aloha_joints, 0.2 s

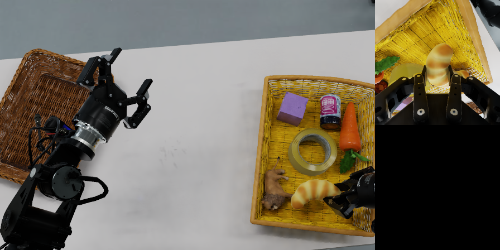R joints 42 -60 19 87 62 -35 -30, 315 -298 77, 17 39 -91, -71 69 16, 40. L joints -32 24 -66 -98 -3 20 16, 538 129 349, 85 -51 -9, 42 58 70, 86. Camera 99 56 1167, 35 -2 -94, -7 -100 0
[-0.563, 0.423, -1.160, -1.702, -0.053, 0.344, 0.272, 0.99, 0.735, -1.048, 0.335, 1.517, 1.087, -0.609, -0.518, 0.46]

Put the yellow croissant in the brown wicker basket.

[-0.600, 0.400, -1.115, -1.811, -0.107, 0.621, 0.347, 0.90, 0.822, -1.007, 0.349, 1.598, 1.203, -0.671, -0.370, 0.00]
